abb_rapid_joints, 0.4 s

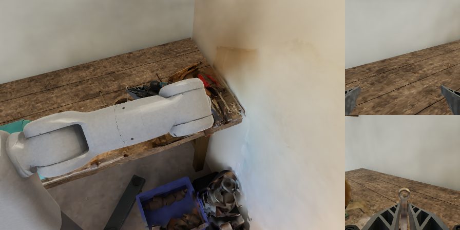R joints -46 16 -8 -88 110 -45 75, 287 -405 181, 69 73 -5, 72 -69 -9, 6. L joints 155 -46 -161 -92 -58 4 -71, 260 499 221, 84 -48 -26, -50 -87 -1, 83. Camera -357 -321 846, 57 -22 -79, -37 -93 0
T_ROB_R: MoveAbsJ [-46.2,16.1,-8.2,-88.1,110.0,-44.8,75.1], vmax, fine, tool0;
T_ROB_R: g_MoveTo 5.7;
T_ROB_L: MoveAbsJ [155.2,-45.5,-160.9,-91.5,-58.1,3.7,-71.4], vmax, fine, tool0;
T_ROB_L: g_MoveTo 82.6;

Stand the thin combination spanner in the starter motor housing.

T_ROB_R: MoveAbsJ [-40.7,10.1,-16.4,-81.2,112.2,-46.8,77.6], vmax, fine, tool0;
T_ROB_R: g_MoveTo 0.0;
